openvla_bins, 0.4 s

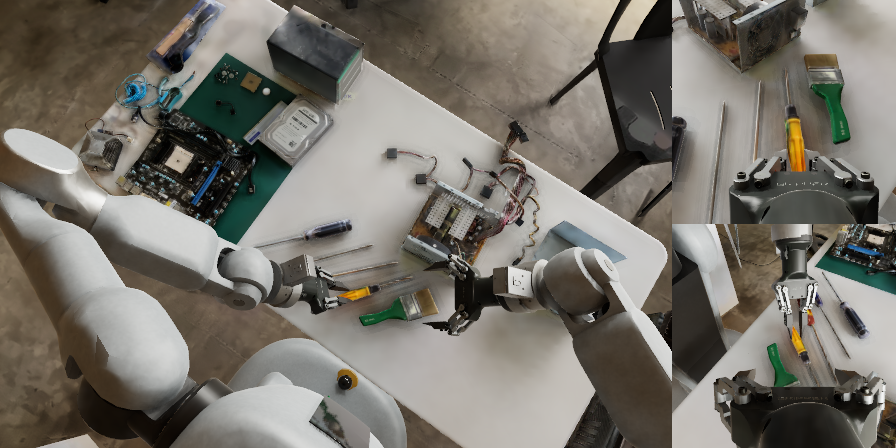R 162 134 994, -64 16 75, 6 -97 26, 95. L 24 148 1125, 61 20 77, 20 90 -38, 22. Camera 1148, 0 -26 -97

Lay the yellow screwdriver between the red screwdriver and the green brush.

128 128 128 128 128 128 237 128 129 130 130 127 128 95
